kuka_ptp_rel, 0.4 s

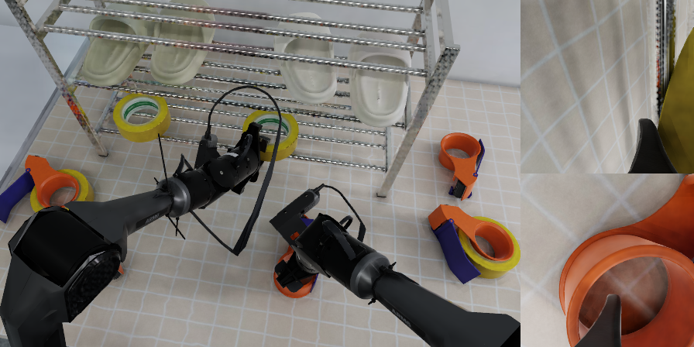R joints 46 109 -73 -15 49 9, 300 -38 52, 27 0 -96, 72 -66 20, 79. L joints -26 113 -71 -61 -7 -34, 501 93 94, 78 -25 -57, 55 -17 82, 42. Camera 13 2 768, 54 10 -84, 18 -98 0

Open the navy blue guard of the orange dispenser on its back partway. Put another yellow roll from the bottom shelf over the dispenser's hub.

R: PTP_REL {A1 -5.18, A2 -5.44, A3 -1.50, A4 6.68, A5 5.13, A6 -9.59}
R: GRIP(75.5)
L: PTP_REL {A1 -3.50, A2 -9.01, A3 9.75, A4 -7.72, A5 -2.74, A6 6.82}
L: GRIP(0.0)
